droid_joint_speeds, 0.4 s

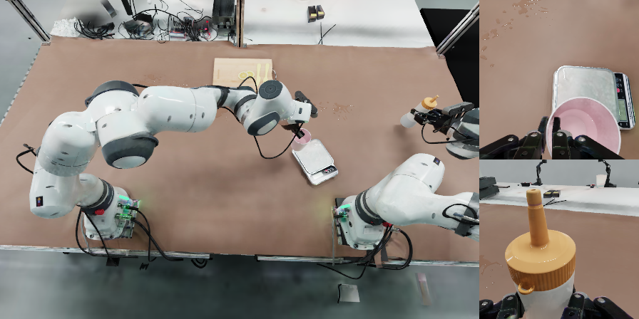R joints 46 -65 -106 -146 9 169 -102, 452 -828 139, 83 31 -47, 35 -94 0, 43. L joints -78 41 10 -85 -16 153 -1, 289 -252 173, 14 -44 -89, -86 -50 10, 6. Camera -231 -16 1026, 41 0 -91, 3 -100 2

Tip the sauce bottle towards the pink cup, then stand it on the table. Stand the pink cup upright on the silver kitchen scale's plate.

[0.00, 0.00, 0.00, 0.00, 0.00, 0.00, 0.00, 0.96, -0.01, 0.56, 0.02, 0.92, 0.08, -0.36, -0.23, 1.00]
